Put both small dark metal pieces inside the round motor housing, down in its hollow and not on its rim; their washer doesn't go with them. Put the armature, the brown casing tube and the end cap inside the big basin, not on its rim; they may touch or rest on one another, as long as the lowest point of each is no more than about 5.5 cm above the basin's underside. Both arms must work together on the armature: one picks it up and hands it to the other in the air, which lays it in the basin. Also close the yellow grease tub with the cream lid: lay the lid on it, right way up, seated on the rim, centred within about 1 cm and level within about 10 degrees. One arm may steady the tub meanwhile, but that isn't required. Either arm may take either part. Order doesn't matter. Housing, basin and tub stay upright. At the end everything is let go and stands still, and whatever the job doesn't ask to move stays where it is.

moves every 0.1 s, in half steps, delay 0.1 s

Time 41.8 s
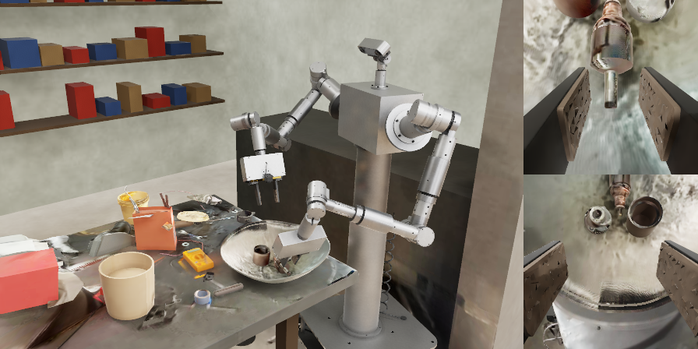C520 R504677655516591461408500462059e521652759 L523700600476584548589499546032e621673586

L577356390490470498500e526472441
L537440452496488501500e511488474
L508490490
hold
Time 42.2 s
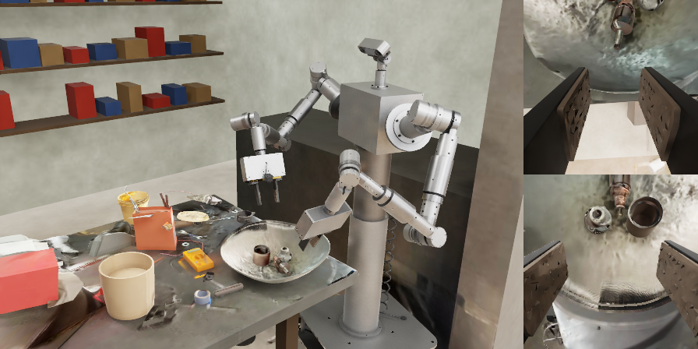C520 R504677655516591461408500462059e521652759 L532681585470586540582502558032e624669578

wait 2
R494504498498504499500e503506503
R478512496492516497500e508516514
R456522492485530495500e516532527
R431534496481542493500e525542537
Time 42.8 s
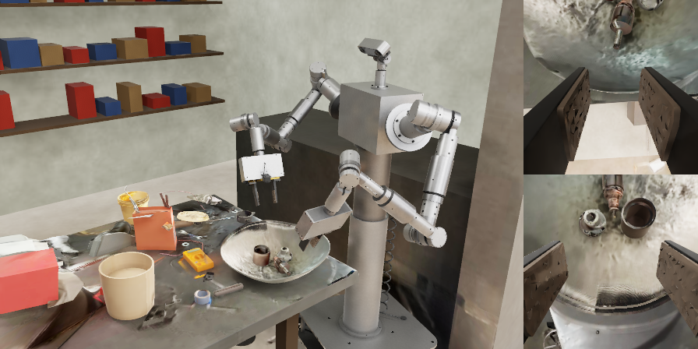C520 R500679654513588454404499472059e523656763 L532681585470586540582502558032e624669578

R406544506477554492500e534550547
R385548524474562490500e543556556
R368554548473568492500e551558563
R358558574474572495500e559554566
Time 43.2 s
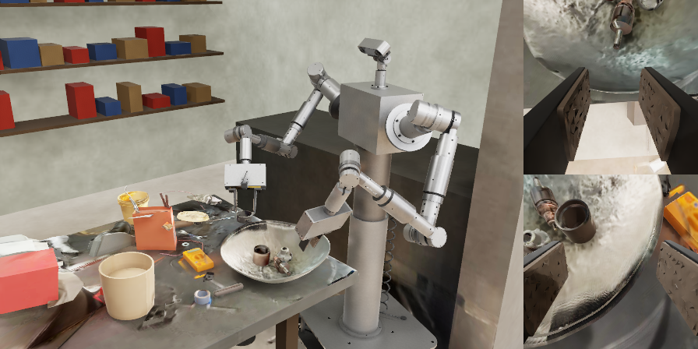C520 R475688658492577436401504517059e531666773 L532681585470586540582502558032e624669578

R357554599475572497500e563550566
R360554626477570500500e565544566
R374550641478564501500e565536562
R393544642482556502500e561528554
